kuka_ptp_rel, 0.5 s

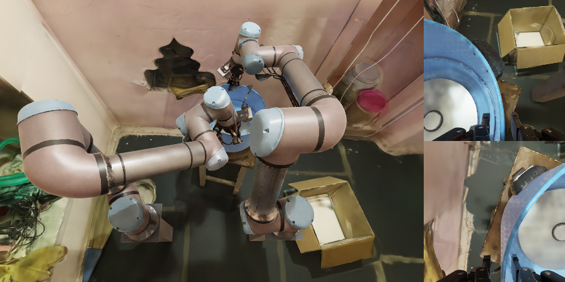R joints 94 -71 86 -106 -81 -90, 604 -95 202, -2 17 -98, -100 -8 0, 28. L joints 26 -91 118 -137 -97 -160, 318 -116 202, 3 -35 -94, -100 -9 0, 28. Camera -141 18 1049, 46 -2 -89, -2 -100 1

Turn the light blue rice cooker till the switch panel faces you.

R: GRIP(0.0)
L: PTP_REL {A1 0.29, A2 0.02, A3 -0.14, A4 0.27, A5 -0.52, A6 0.11}
L: GRIP(0.2)
